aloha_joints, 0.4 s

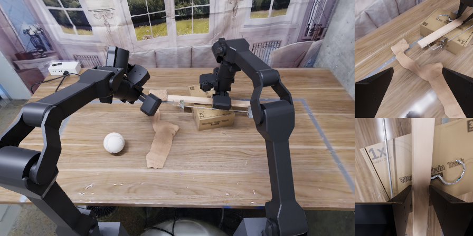R joints 10 133 126 -74 -3 -72, 479 -153 91, 14 8 -99, 98 -13 13, 25. L joints -13 93 73 -28 12 25, 421 114 169, 58 -36 -73, -63 -76 -13, 86. Camera -139 7 658, 68 0 -73, -2 -100 -2
[-0.234, 1.621, 1.271, -0.491, 0.217, 0.429, 1.00, 0.180, 2.327, 2.195, -1.286, -0.056, -1.262, 0.29]

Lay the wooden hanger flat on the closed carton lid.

[-0.234, 1.621, 1.271, -0.492, 0.217, 0.429, 1.00, 0.179, 2.323, 2.188, -1.283, -0.055, -1.262, 0.65]
